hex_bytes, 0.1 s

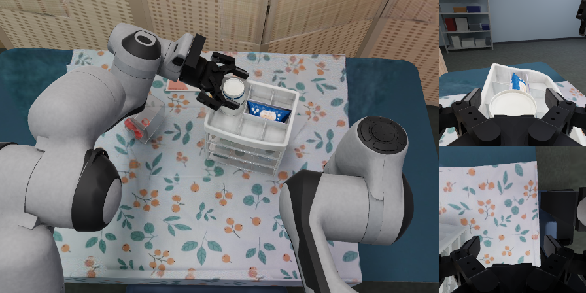R 233 837 252, 0 100 -2, -9 -2 -100, 85. L 64 869 560, 92 30 -25, -26 0 -96, 85. Camera 1142, 1 91 42, 100 -1 0

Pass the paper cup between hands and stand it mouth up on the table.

8008008008008008000038008008008008008000B7
